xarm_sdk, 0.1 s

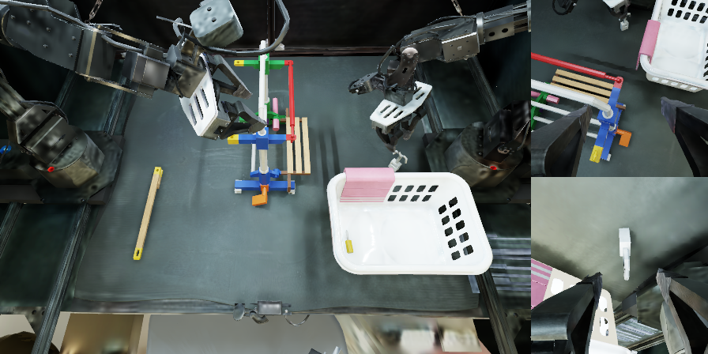R 25 -288 87, -20 -17 -97, 66 -75 0, 45. L -70 27 307, 25 -73 -63, -94 -34 2, 59. Camera -399 -5 674, 50 2 -87, 1 -100 -2
right.set_servo_cartesian([25.4, -287.8, 87.4, -179.8, 15.1, 41.3])
right.set_gripper_position(638)
left.set_servo_cartesian([-70.4, 27.2, 307.5, 177.8, -50.8, -68.4])
left.set_gripper_position(842)

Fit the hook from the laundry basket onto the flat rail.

right.set_servo_cartesian([20.6, -291.5, 61.2, -179.8, 15.1, 41.6])
right.set_gripper_position(477)
left.set_servo_cartesian([-70.5, 26.9, 307.2, 178.0, -50.7, -68.5])
left.set_gripper_position(849)
